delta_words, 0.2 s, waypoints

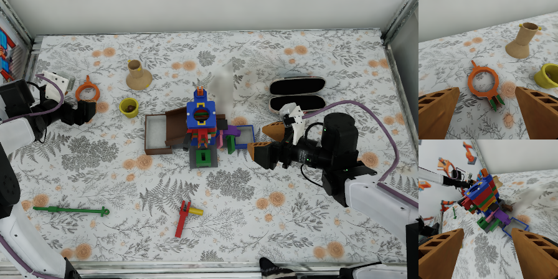R 111 705 324, -85 32 43, 53 44 73, 75. L -379 798 499, 35 56 75, 91 -1 -42, 87. Camera 845, -1 91 42, 100 1 0

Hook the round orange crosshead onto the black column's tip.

R right 0 close 1 L left 4 down 5 away 5 tipaway 1 ccw 1 open 1
